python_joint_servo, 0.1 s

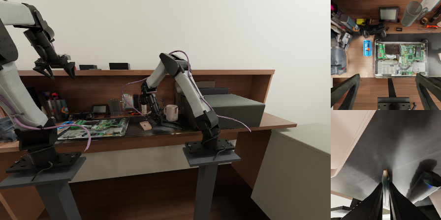R joints 36 127 89 -69 8 -23, 283 -128 14, -16 -29 -94, 87 -50 0, 9. L joints 13 73 91 -80 6 11, 269 352 310, 48 0 -88, 0 -100 0, 90. Camera -395 -64 338, 94 -13 -32, -14 -99 0
right.servo_j([0.636, 2.221, 1.547, -1.203, 0.133, -0.395])
right.gripper.move(0.009)
left.servo_j([0.220, 1.276, 1.583, -1.390, 0.106, 0.193])
left.gripper.move(0.090)

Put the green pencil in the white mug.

right.servo_j([0.631, 2.164, 1.577, -1.281, 0.122, -0.402])
right.gripper.move(0.004)
